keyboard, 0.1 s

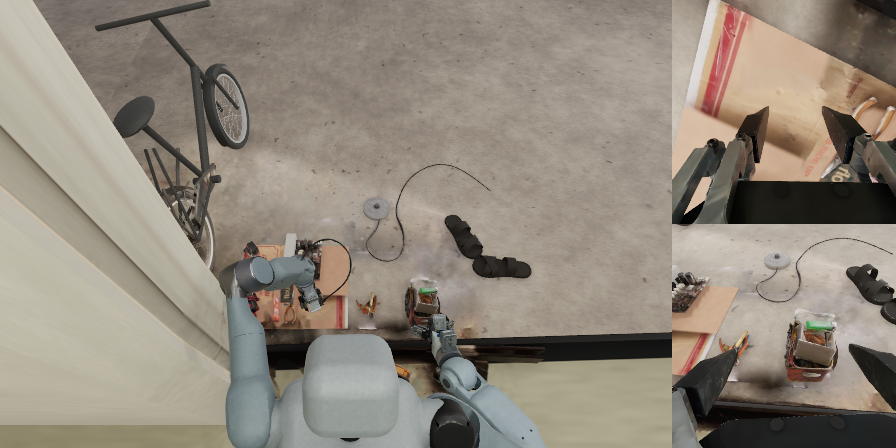R 294 1265 484, -9 57 82, 99 -1 11, 101. L -123 1468 598, 9 99 -6, -90 6 -42, 51. Camera 1548, -2 82 57, 100 2 0

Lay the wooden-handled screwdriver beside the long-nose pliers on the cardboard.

L> d17 r1 w3 i1 q4 x1
